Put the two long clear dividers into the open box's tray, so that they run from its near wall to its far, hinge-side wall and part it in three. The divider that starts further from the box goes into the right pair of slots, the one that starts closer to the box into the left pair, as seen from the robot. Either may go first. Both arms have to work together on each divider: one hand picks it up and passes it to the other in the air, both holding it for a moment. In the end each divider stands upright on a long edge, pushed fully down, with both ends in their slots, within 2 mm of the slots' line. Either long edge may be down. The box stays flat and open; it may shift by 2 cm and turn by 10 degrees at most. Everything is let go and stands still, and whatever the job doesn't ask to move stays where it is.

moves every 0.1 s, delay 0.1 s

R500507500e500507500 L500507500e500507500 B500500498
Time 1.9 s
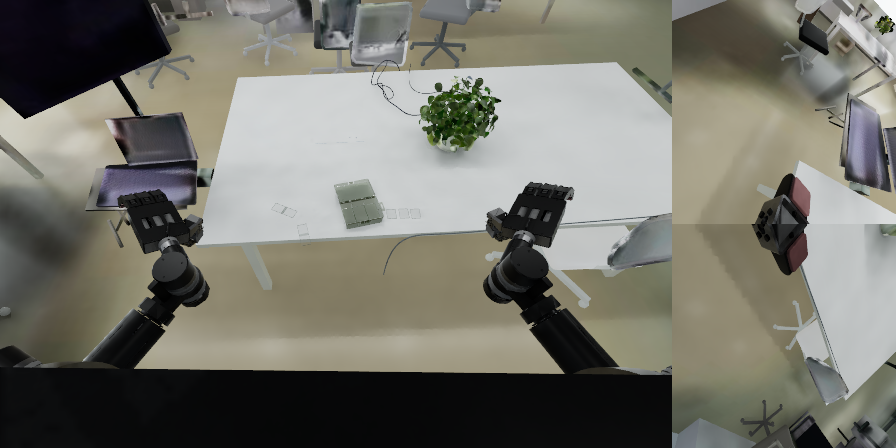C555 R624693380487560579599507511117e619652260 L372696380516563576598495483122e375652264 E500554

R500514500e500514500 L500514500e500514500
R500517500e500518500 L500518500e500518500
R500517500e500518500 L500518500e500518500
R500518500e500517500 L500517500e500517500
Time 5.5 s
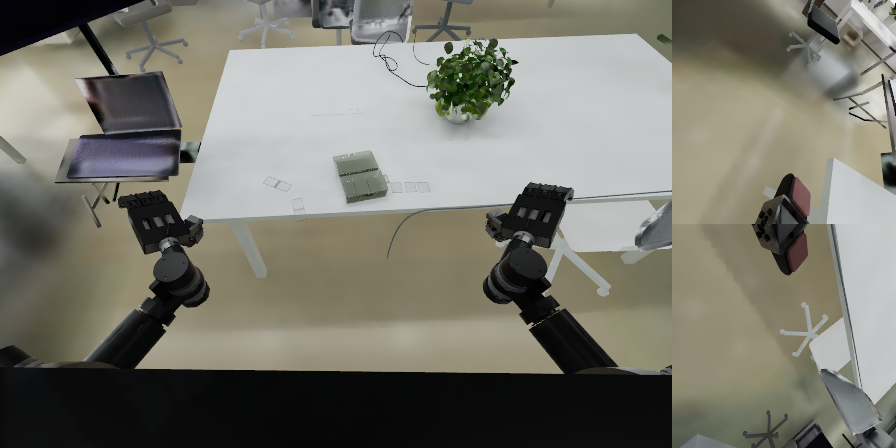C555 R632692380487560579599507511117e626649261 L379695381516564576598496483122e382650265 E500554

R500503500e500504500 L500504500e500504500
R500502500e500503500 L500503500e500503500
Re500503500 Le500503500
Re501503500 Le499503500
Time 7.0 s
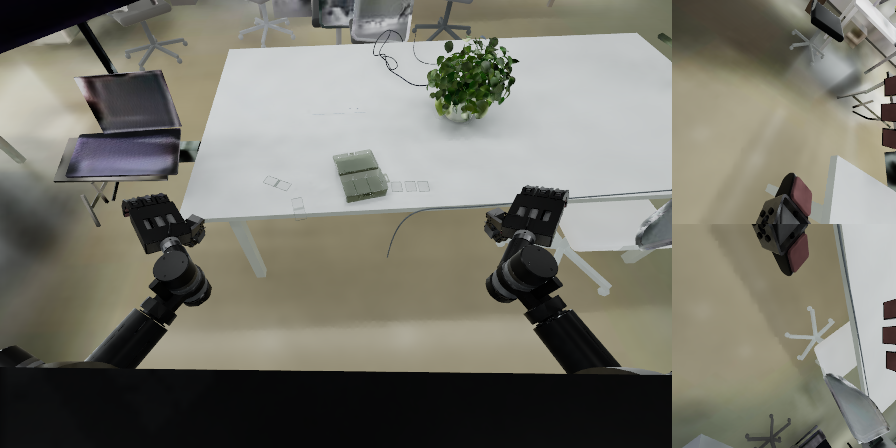C555 R622692378482562576598512514112e622651259 L374696377516564575599493485114e378651262 E500554

R491497494497498505500 L507502498499499497500
R491497495497498506494 L506501498500499498496
R490497494496498506494 L508502498499499498500
R489497494496498506500 L508502497499498497500
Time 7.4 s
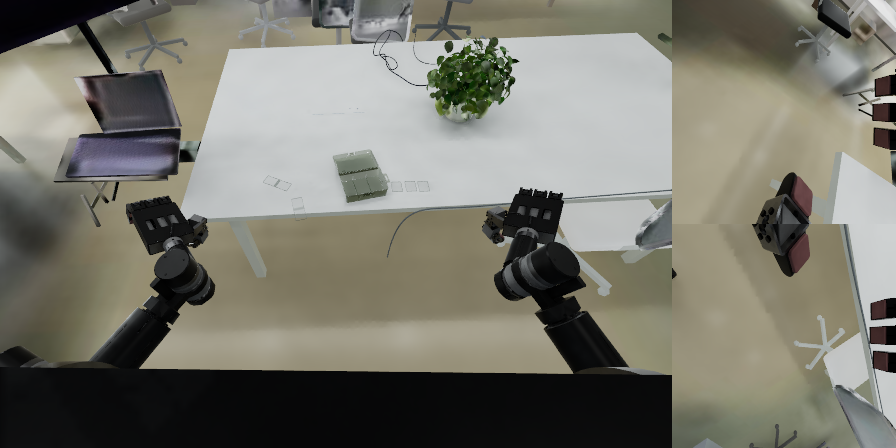C555 R617691375474565572596522516105e623651257 L377697376517564575599489487109e380651262 E500554

R489497494497498506500 L508501498499498497500
R491497495497498505500 L507501498499499497500
R490497494497498505494 L507501498500499497500
R489496494497498506494 L507502497499499497500
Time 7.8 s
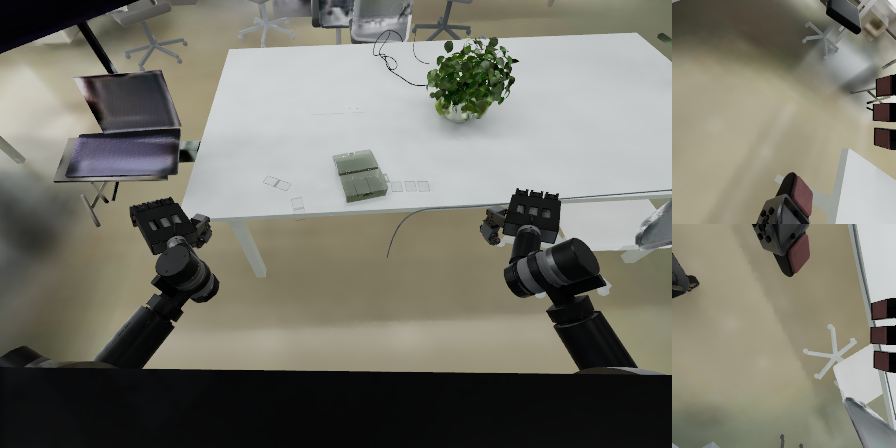C555 R613690373466566567594531518102e624651256 L380697375518564575598484490109e382651262 E500554

R490497494496498506500 L508502498499499497500
R490497494496498506500 L508502498500499497500
R491497495497498505500 L507502498499499498500
R491496495497498505494 L507502498499499498492
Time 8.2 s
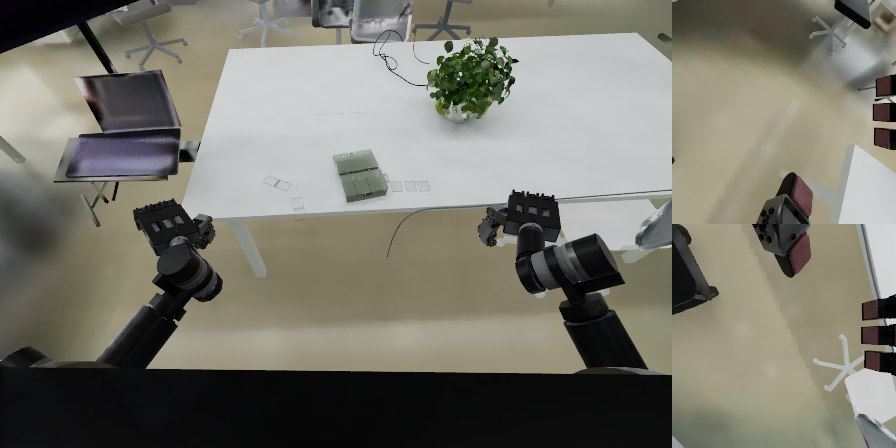C555 R608688370458566562590540519099e625651256 L383698374520564574598480491109e385651262 E500554

R489496494496498506494 L508501498499499497492
R489496494497498506500 L508501497499499497500
R490496494497498506500 L508501497500498497500
R491498494497498505500 L507502498499499497500
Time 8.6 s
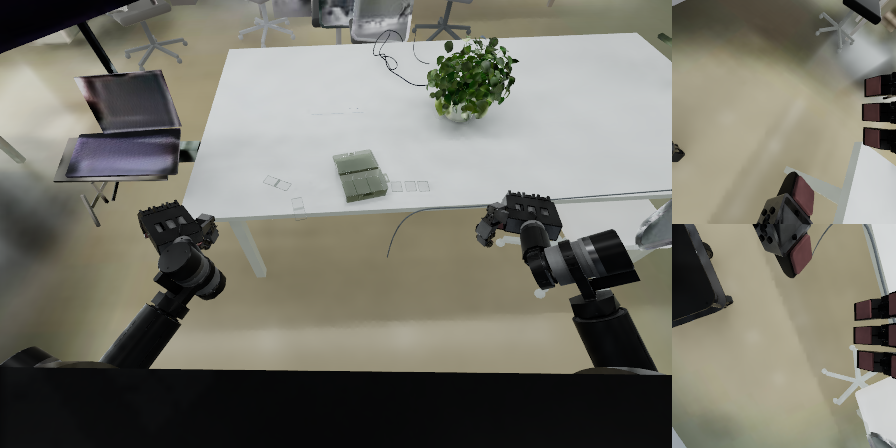C555 R603687367450565557585549520093e626650257 L387698373521564574597476494101e387651262 E500554

R491497495497498505494 L507502498499499497496
R490496494496498506494 L507501498499498497500
R489496494496498506500 L508501498
R489497494496498506500 L508502498500499497500
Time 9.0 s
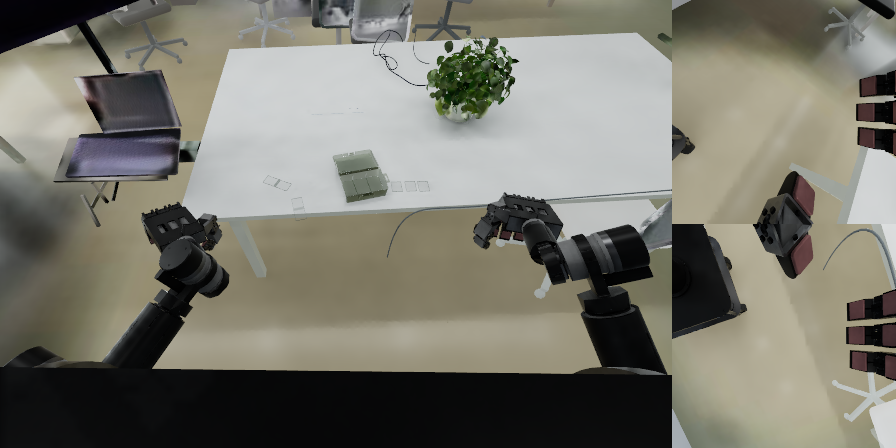C555 R598685364442564551580557519087e627650258 L390699372522565573596472496096e389651263 E500554

R491497495497498505500 L507502498499499497500
R491497495497498505494 L507501498499499498496
R490497494496498506494 L508501498500499497500
R490496494496498506500 L508502497499499497500
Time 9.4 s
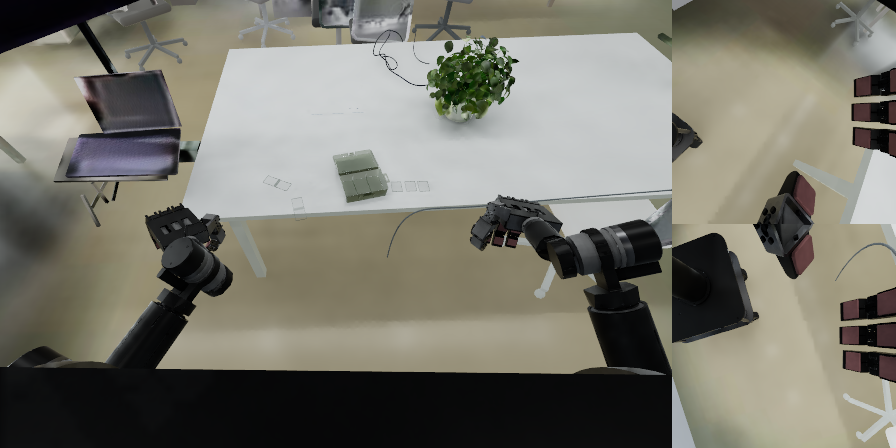C555 R594684362435561545574565518080e628649259 L393699371523564573595468498092e391651263 E500554

R489496494497498505500 L508502497499499497500
R491497496497498505500 L507501498499499497500
R491497495497498505494 L507501498499499497500
R490497494497498505494 L507501498500499497500
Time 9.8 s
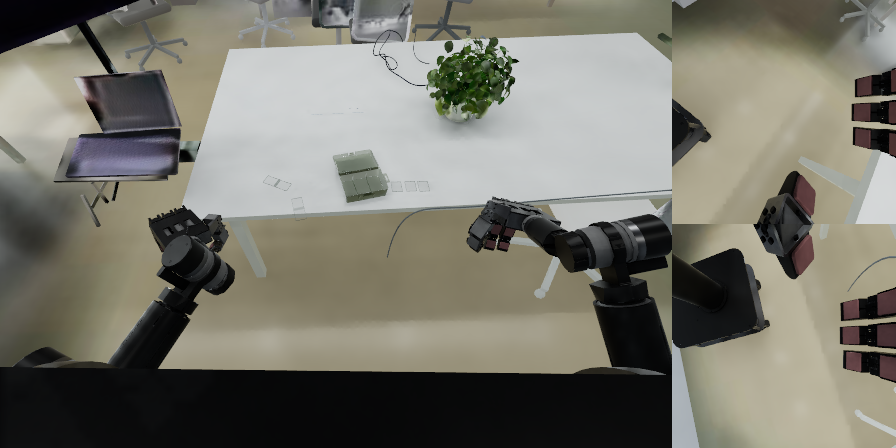C555 R589682359429558540567572517077e628648261 L396700370525564572593464500092e393650263 E500554

R489497494496498506500 L508502498499498498500
R489496494496498506500 L508502498499498498500
R491497495497498505500 L507501498500499497500
R491497495497498505494 L507501497499499497492
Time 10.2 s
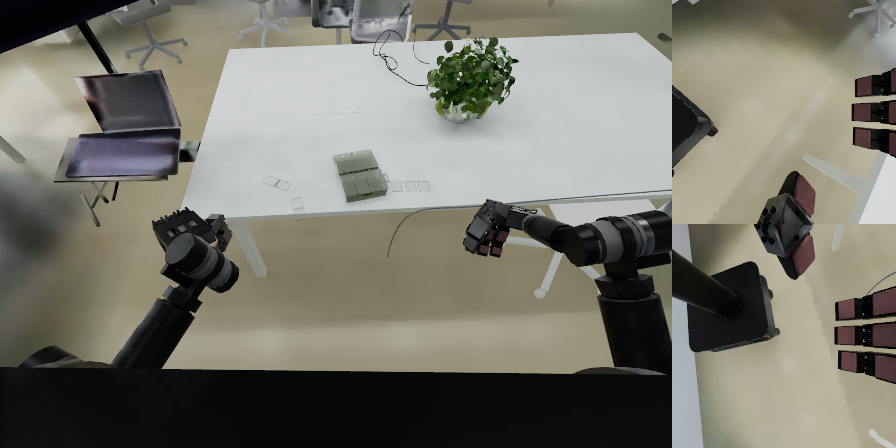C555 R584681357423553534560578515074e628648262 L399700369526564572592460503092e395650263 E500554

R490497494496498506494 L508502498499499497492
R489497494496498506500 L508502498499499497500
R489497494496498506500 L507501497499499497500
R491497495497498505500 L507501498
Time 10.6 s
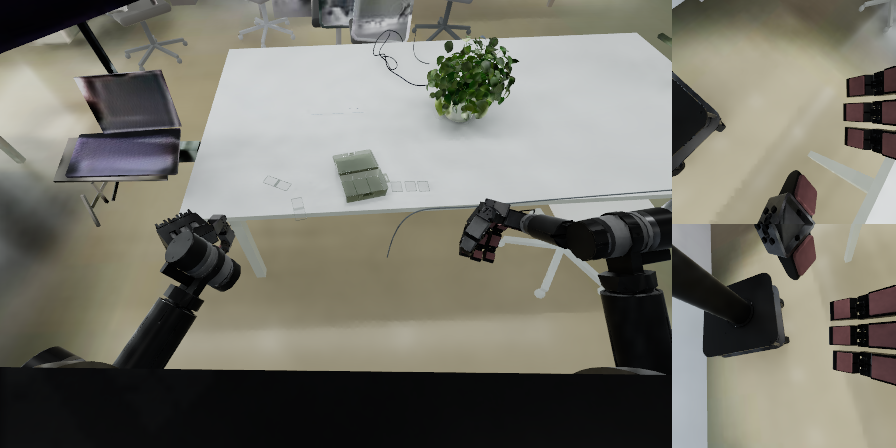C555 R580679354417548529553584512068e628648263 L402701368528564572590456505084e397650263 E500554

R491497495497498505494 L507502498499499498496
R489497494496498505494 L508502498499498497500
R489497494496498506500 L508501498499498497500
R489496494496497506500 L508501497499499497500
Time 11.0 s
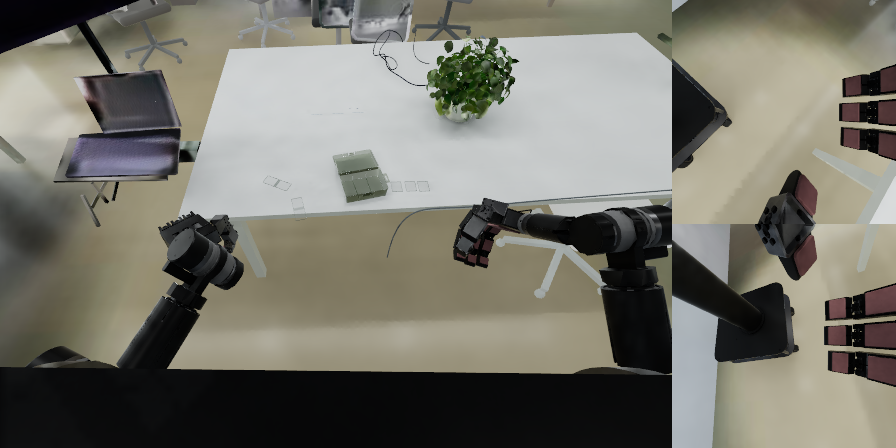C555 R575678351412542524545589509061e627647264 L405702367528564572588453507079e399649264 E500554

R491497494497498505500 L507501498499499497500
R491497495497498505494 L507502498499499497500
R490498494496498505494 L507502498500499497500
R489497494496498506500 L507502497499499498500
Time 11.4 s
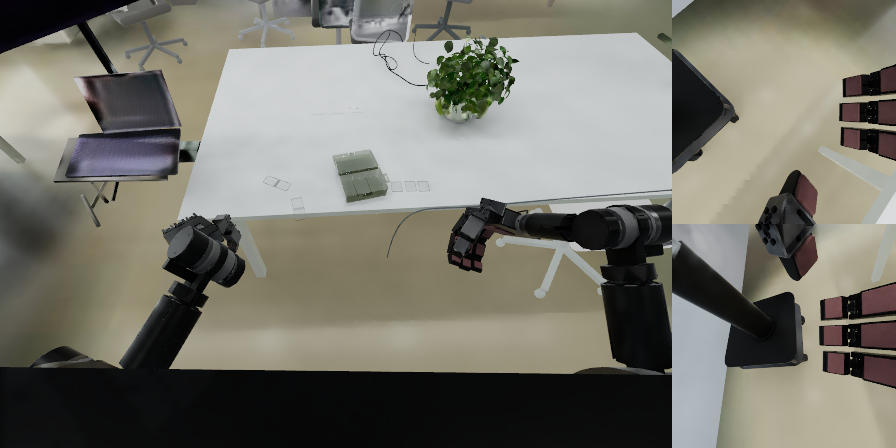C555 R571677349408536518537593505055e626647265 L409702366530563571585449509079e401649264 E500554

R489497494496498506500 L508501497499499498500
R490497495497498505500 L507501499499499497500
R490497494497498505494 L507502498499499497492
R489497494496498506494 L508501498500499497492
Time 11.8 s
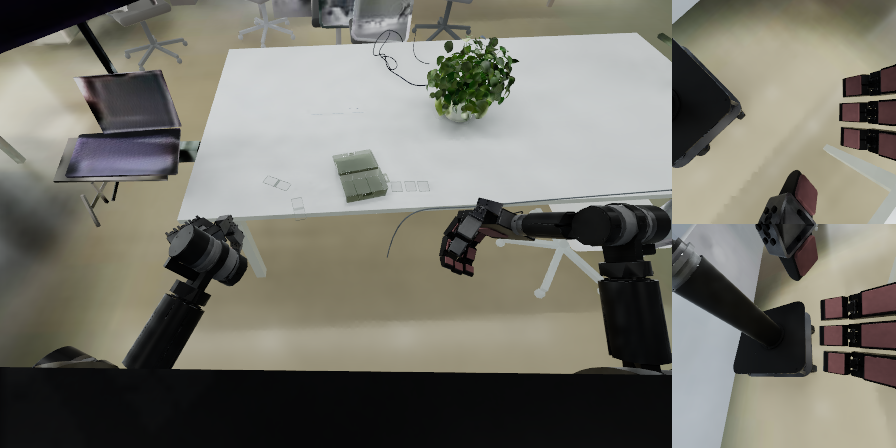C555 R566675346405528513529596501052e625647266 L412702365531563571583445512075e403649264 E500554

R489497494496498506500 L508501497499499497500
R489497494496498506500 L508502497499498497500
R491497495497498505500 L507502498
R491497494497498505494 L506501498499499498500
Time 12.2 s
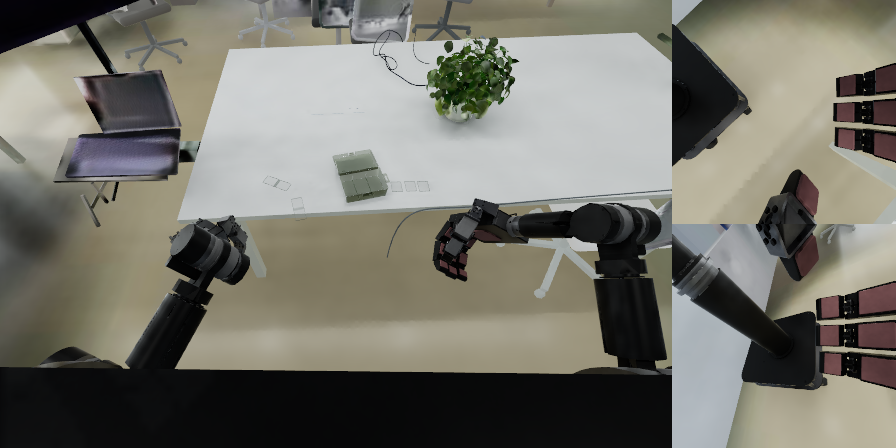C555 R561674343402520509520598496049e623647267 L415703364533562571580442514071e404648264 E500554

R489497493496498506494 L507501498499499497500
R489497494496498506500 L508501498499499497500
R489497494496497506500 L508502497499499497500
R490497495497498505500 L507502498499499497500
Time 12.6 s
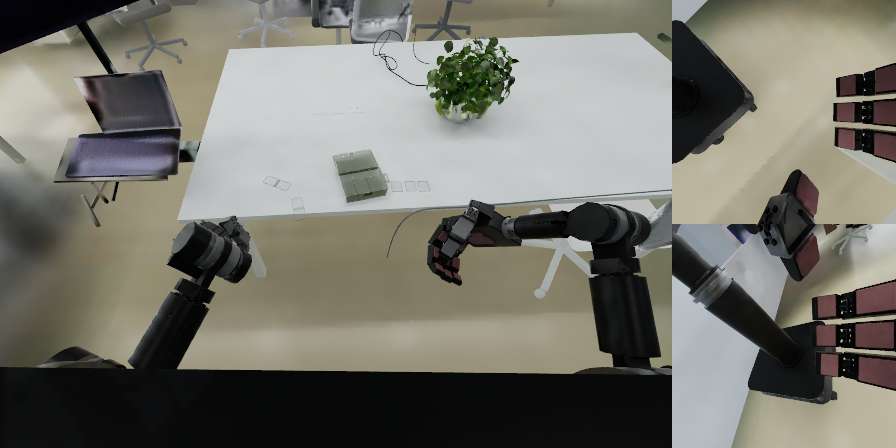C555 R556672340401512504511599491042e622647267 L418703363534562571578439516071e406648264 E500554

R490497495497498505494 L507501498499499498492
R490498494496498505494 L507501498499499498492
R491498495497498504500 L506501498499499497500
R492497495498498504500 L505501498
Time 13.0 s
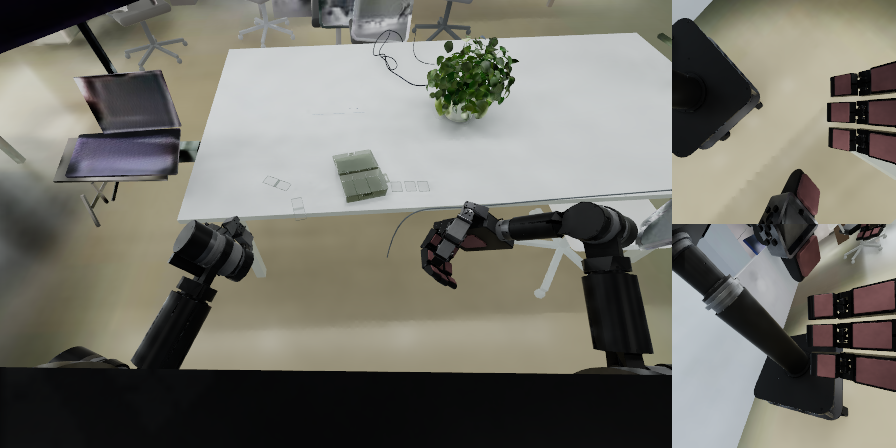C555 R552671338400504501504599486036e620647268 L421704362535562570575436518063e408647264 E500554

R493497496497499504500 L505502498500499498500
R493499496497499504500 L505502498
R495499497499499503500 L504501499499499499500
R496499498499499502495 L503500499
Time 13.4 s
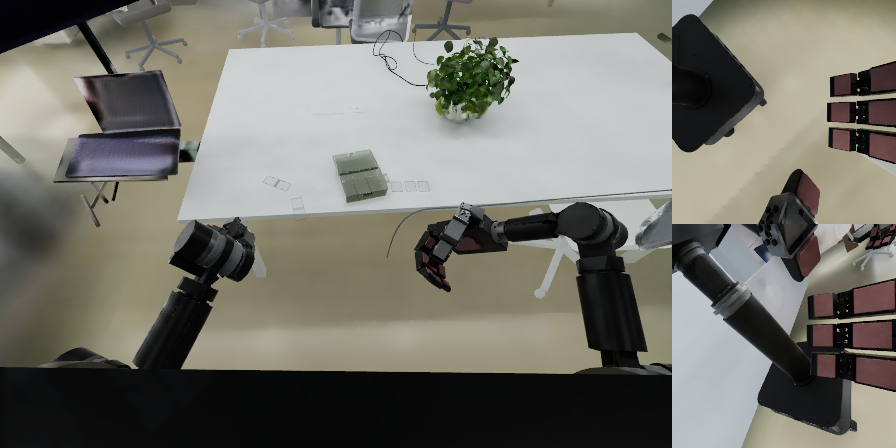C555 R549670336400499499499598483036e618647268 L423704361536561571573434520062e409647264 E500554

R495499497498499502495 L504500499500500499500
R495499497498499503500 L504501499500500498500
R496499498499499503500 L503501499
R496499498499499502500 L502501499500499499500
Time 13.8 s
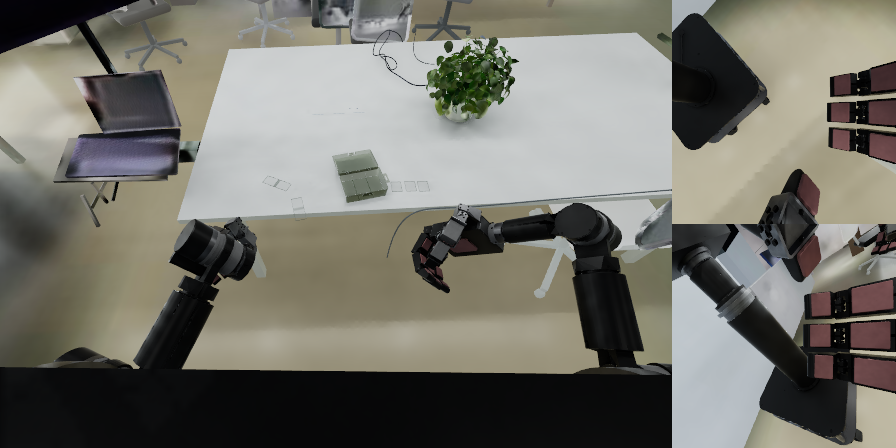C555 R547669335400495497495598480031e617647268 L425704361537561570572433520062e409647264 E500554

R496499498 L502501499e496500504
R497499498499500501500 L502501499e495500504
R497499498498499502500 L501500500499500499500
R498500499 L502500500
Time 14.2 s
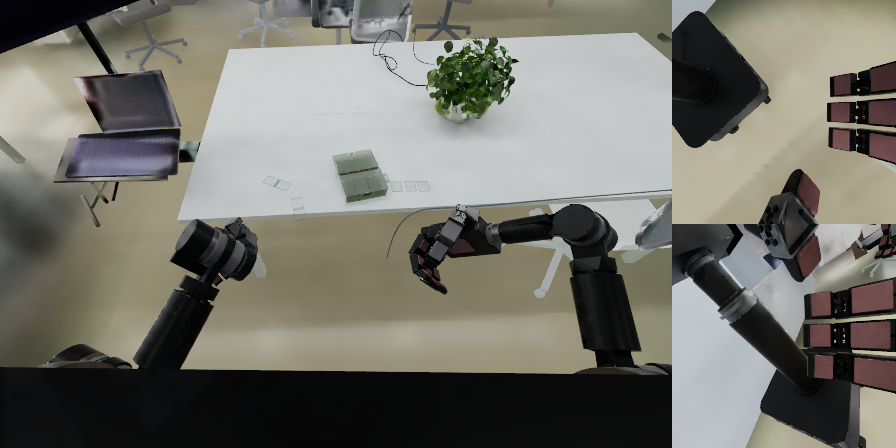C555 R545669334400492496493597478031e616647268 L425705360537561571571432521062e408647265 E500554

R498500499 L502500500
R498499499500500501500
R498500499499500502500 L501501499
R498500499 L502501499
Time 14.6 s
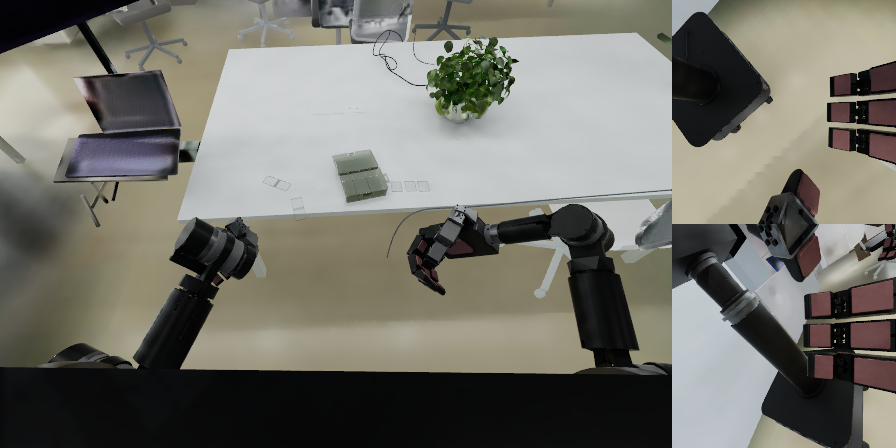C555 R545668334401490496492597477031e616647268 L426705360537561570570432522062e408647265 E500554

R498499499 L502501500500499499500
R498500499499499501500
R498500499 L501500499
R498499499500500501500 L501500499
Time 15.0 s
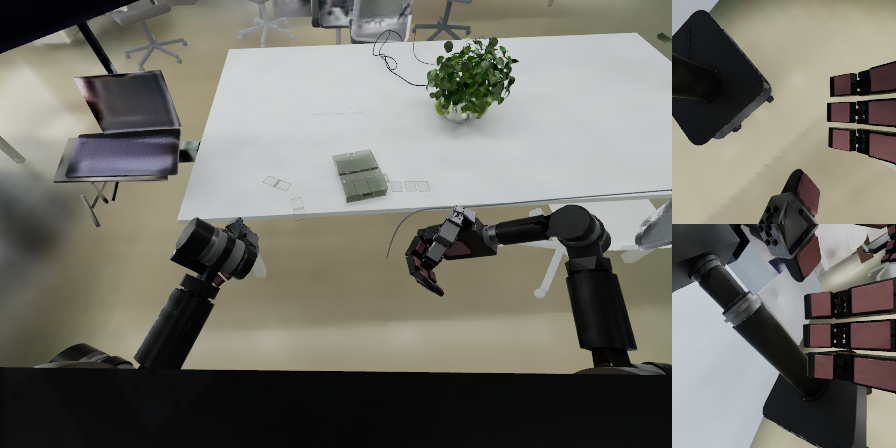C555 R544668333401489495490597476031e615647269 L427705360537560571569431522062e409647265 E500554

R498500498500500501500 L501501500
R498500498499499501500 L502501499500500499500
R498500499 L502500499e496501503
Le496500504
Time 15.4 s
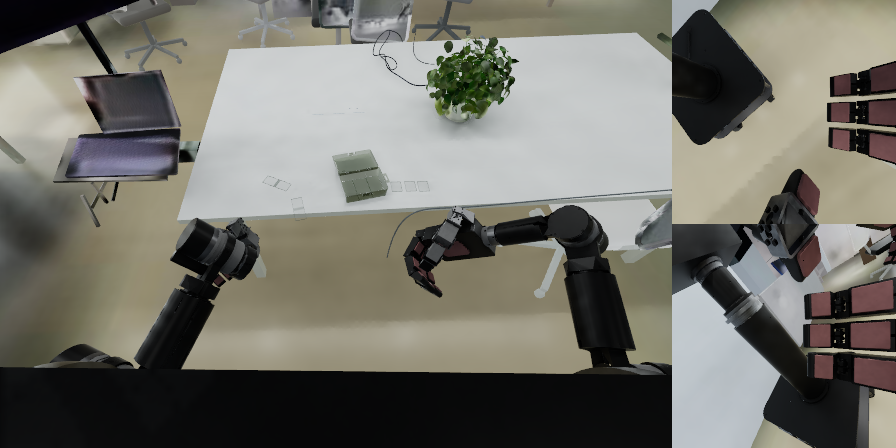C555 R543668333401488495489596475031e615647269 L427705360538560571569431522062e409647265 E500554

hold
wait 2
B505500500
B510499500
B515499500
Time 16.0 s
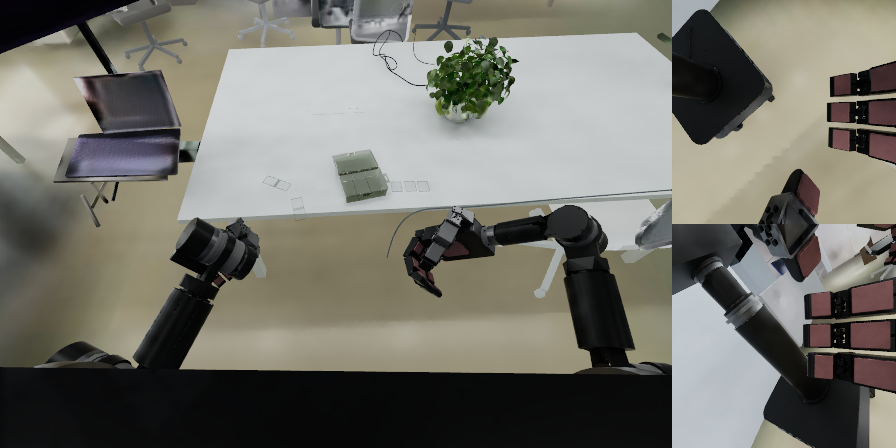C555 R543668333401487495489596475031e614647269 L427705360538560571569431522062e408647266 E500554

B519499500
B521498500
B521498500
B521497500
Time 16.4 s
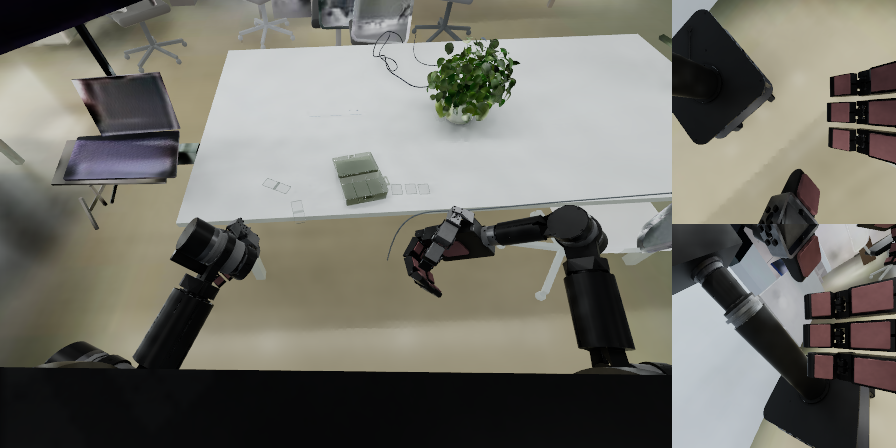C555 R545668335401487495489596475031e617647271 L430705362538560571569431522062e410647268 E500554

B521497500
B521497500
B521497500
B521497500
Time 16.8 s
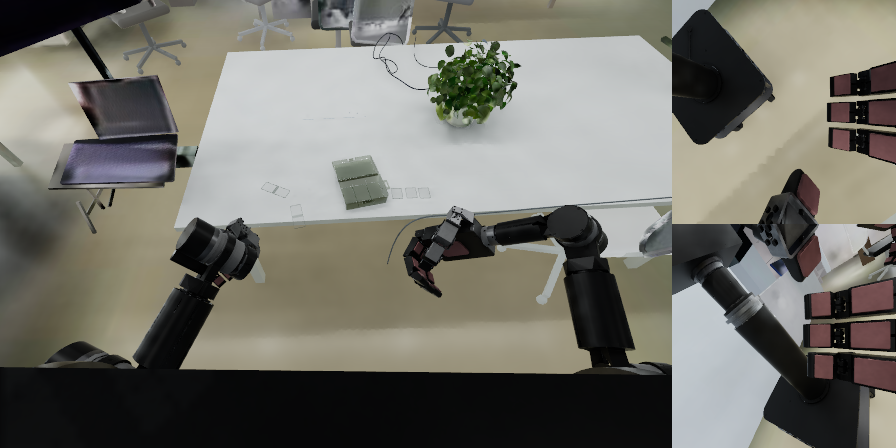C555 R545669332401487496489596475031e616648267 L430706360538560570569431522062e410648266 E500554

B521497500
B522497500
B522497500
B522497500
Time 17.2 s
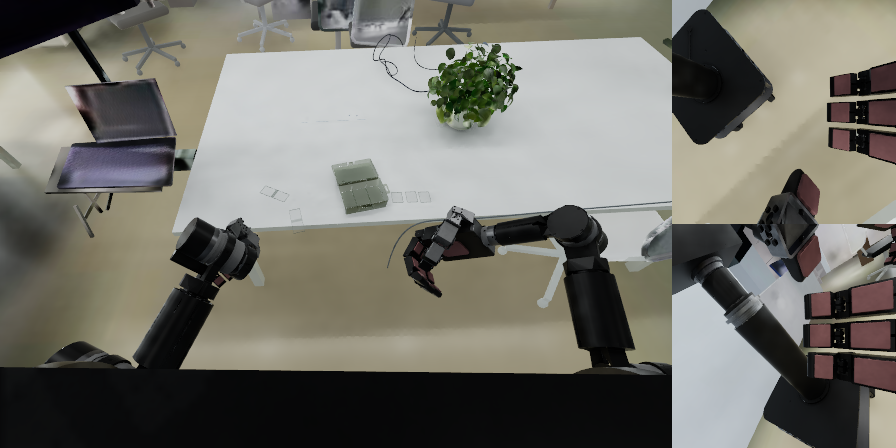C555 R544670333401487495489596475031e615648268 L429707360538560570569431522062e409648266 E500554

B522497500
B521497500
B521497500
B521497500
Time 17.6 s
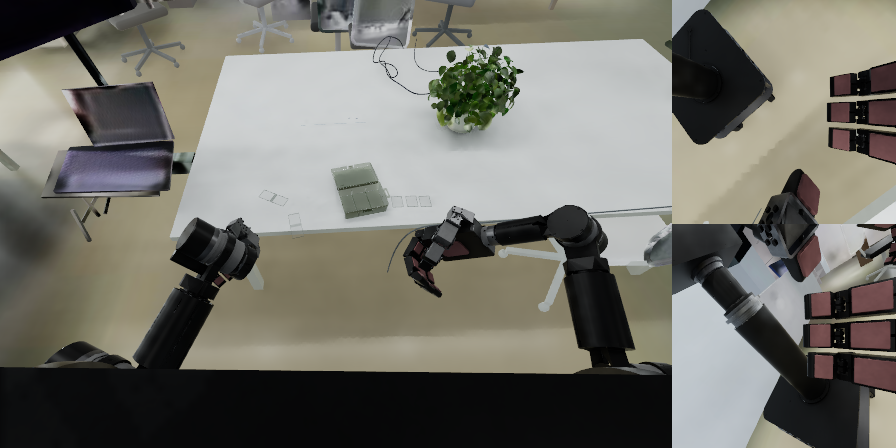C555 R542669332401487495489596475031e613648267 L427706359538560570569431522062e407648266 E500554

B521497500
B521497500
B521497500
B521497500
